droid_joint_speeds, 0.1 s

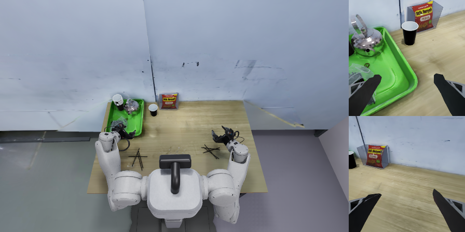R joints -104 -74 119 -112 4 30 47, 457 -308 176, 87 33 -36, 35 -94 -1, 82. L joints 91 -73 -116 -113 24 51 -72, 460 297 180, 70 -33 -63, -43 -90 0, 82. Camera -195 12 1309, 56 -2 -83, -1 -100 1

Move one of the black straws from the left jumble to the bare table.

[0.22, 0.91, -0.16, 0.25, 0.02, 0.49, 0.71, 0.00, -0.31, 0.87, 0.39, 0.54, -0.19, -0.43, -0.80, 0.00]
